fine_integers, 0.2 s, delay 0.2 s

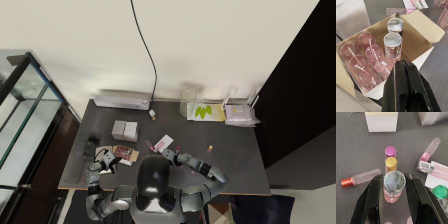R 233 8 109, 18 79 -58, 98 -22 0, 22. L 225 247 90, 58 -62 -52, -74 -67 -2, 0. Camera -114 -42 1103, 56 3 -83, 7 -100 1
23318,804,10865,-18564,-14837,-9548,2189,22459,24656,9014,22352,-10138,12667,0

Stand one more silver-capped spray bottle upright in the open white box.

23427,803,13989,-18552,-14797,-9696,1224,22163,24755,8532,22533,-9906,12359,0
